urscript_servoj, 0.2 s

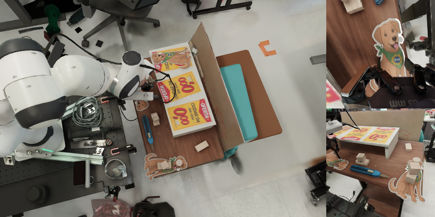R joints -18 25 30 -139 -37 158 -34, 451 141 8, 0 -1 -100, -97 23 0, 62. Camera 459 -324 1159, 7 30 -95, 98 -21 1
servoj([-0.3228, 0.4341, 0.5240, -2.4336, -0.6537, 2.7557, -0.5885])
rq_move(75)

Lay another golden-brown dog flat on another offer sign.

servoj([-0.3336, 0.4309, 0.5353, -2.4416, -0.6348, 2.7599, -0.5980])
rq_move(116)
